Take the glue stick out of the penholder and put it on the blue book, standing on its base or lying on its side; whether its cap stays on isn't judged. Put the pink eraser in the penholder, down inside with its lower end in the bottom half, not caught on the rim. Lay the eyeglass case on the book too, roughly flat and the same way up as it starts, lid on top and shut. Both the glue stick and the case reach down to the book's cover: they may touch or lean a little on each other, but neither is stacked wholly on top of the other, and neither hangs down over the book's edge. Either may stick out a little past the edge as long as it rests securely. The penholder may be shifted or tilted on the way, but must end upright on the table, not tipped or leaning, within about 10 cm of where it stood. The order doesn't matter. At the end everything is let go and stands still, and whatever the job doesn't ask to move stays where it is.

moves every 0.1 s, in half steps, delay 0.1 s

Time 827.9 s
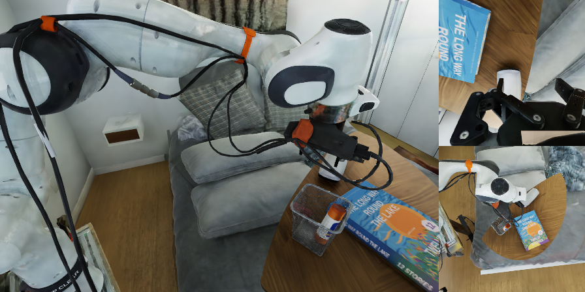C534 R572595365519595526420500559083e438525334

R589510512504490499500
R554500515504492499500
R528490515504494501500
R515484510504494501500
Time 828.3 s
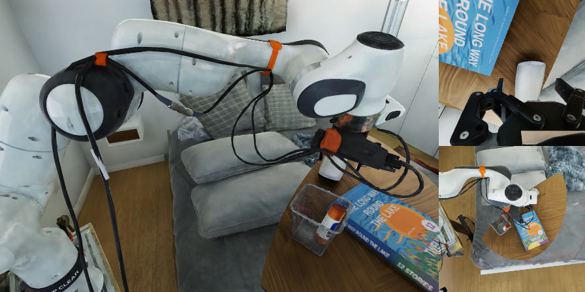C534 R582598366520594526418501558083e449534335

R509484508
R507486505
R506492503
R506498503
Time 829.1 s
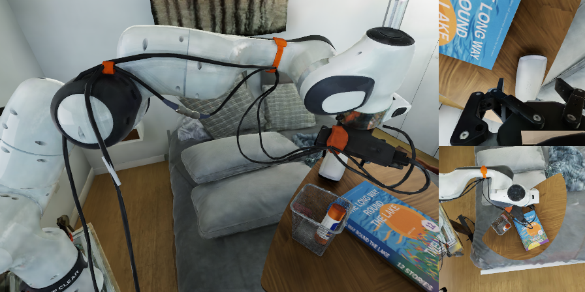C534 R583596367519594529417500556083e451537334

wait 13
R500518512
R504534527500502500500
R509556544
R517574559500504498500
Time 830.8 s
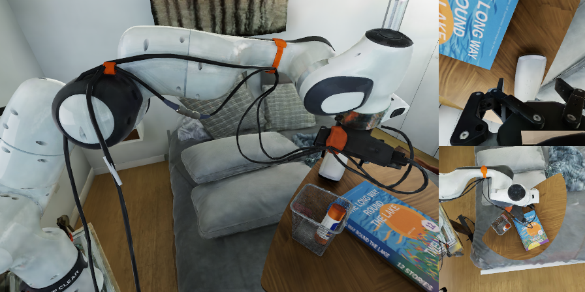C534 R583598369518594529417499555083e452538335

R521576556500506498500
R525572547500506498500
R523556530501506496500
R525542520501506496500
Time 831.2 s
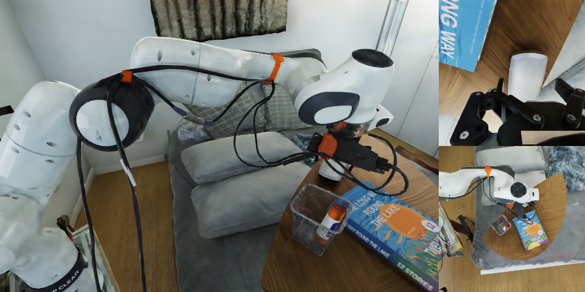C534 R584608376517594528417499555083e453541338

R522528516501506496500
R520522513501506496500
R518514513501506496500
R518510513501504496500
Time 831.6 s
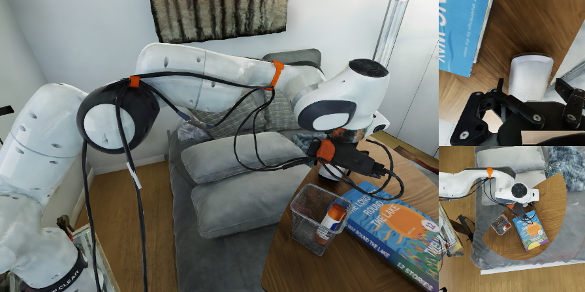C534 R584611376517594528417499556083e454542338

R516508511501504496500
R516508511501504496500
R516508511501504496500
R516508511501504496500
R515508510501504496460
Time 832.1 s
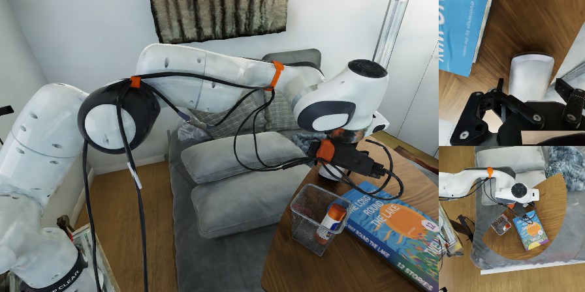C534 R585612377518594528417499556083e454543339

R513506508500504498460
R510502504500502500460
R506500501500500500460
R502500498500500500460
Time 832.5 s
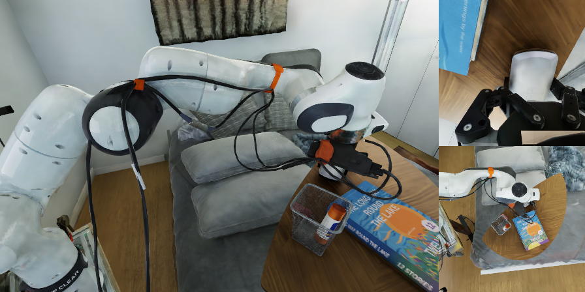C534 R586613378520594528418500557066e455544339

R501498496500500500460
R499498496500500500460
R499498496
R499498496
R499498496
R499498496
R499482494500502500490
R499468494500504500490
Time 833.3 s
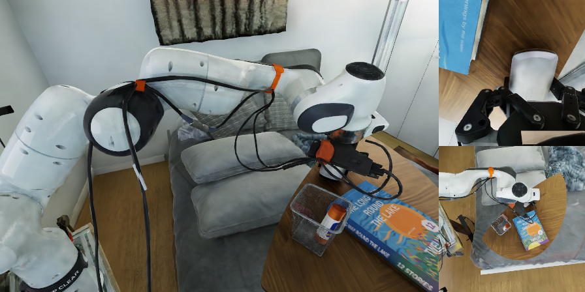C534 R587613378520594528418500558066e455544339

R497448483500512500490
R492432472500518502490
R488434464500520502490
R482442461497518504490
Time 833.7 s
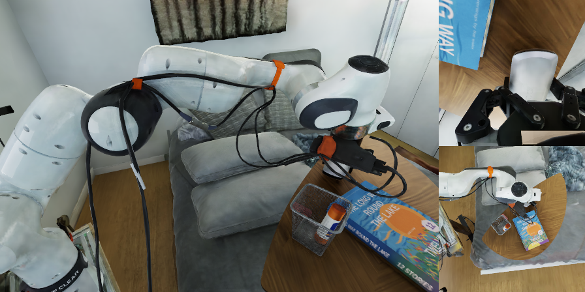C534 R589608376523593528422501562066e455543339

R478462470497512504490
R477480482497506506490
R476492488497504506490
R475496492497502506490
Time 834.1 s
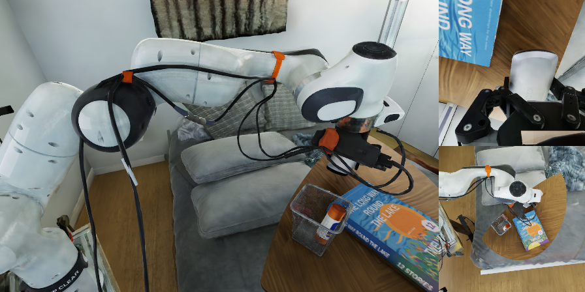C534 R589602373525593527426500567066e454541338

R477496492
R477496492
R479496491
R483494493
